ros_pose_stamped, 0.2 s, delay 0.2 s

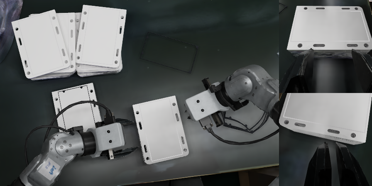R 231 -117 70, -24 57 -79, 93 38 -1, 9. L 188 22 68, 12 -83 -55, -99 -15 2, 51. Camera 159 5 869, 16 -1 -99, -6 -100 0
right_pose: {position: {x: 0.2310, y: -0.1167, z: 0.0698}, orientation: {x: -0.528, y: -0.783, z: -0.178, w: 0.274}}
right_gripper: {position: 0.0093}
left_pose: {position: {x: 0.1884, y: 0.0216, z: 0.0681}, orientation: {x: 0.671, y: -0.568, z: 0.356, w: 0.318}}
left_gripper: {position: 0.0511}

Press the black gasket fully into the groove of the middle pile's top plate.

right_pose: {position: {x: 0.2738, y: -0.1256, z: 0.0698}, orientation: {x: -0.737, y: -0.582, z: -0.261, w: 0.221}}
right_gripper: {position: 0.0141}
left_pose: {position: {x: 0.1883, y: 0.0216, z: 0.0680}, orientation: {x: 0.671, y: -0.567, z: 0.355, w: 0.318}}
left_gripper: {position: 0.0500}
